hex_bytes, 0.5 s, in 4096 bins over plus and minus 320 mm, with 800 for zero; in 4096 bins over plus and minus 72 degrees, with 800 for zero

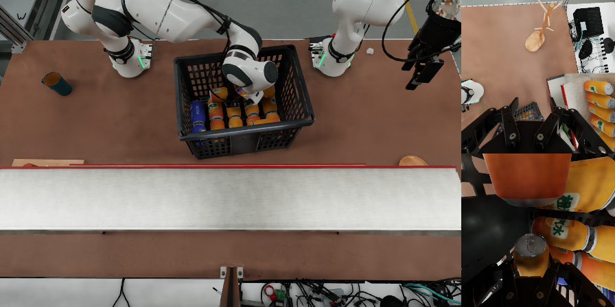R -45 911 596, -48 83 30, 12 40 -91, 67. L 478 537 400, 7 97 -24, -25 -21 -94, 77. Camera 1019, -1 95 32, 100 1 0

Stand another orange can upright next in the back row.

8028027FF800800800B47800800800804800801218
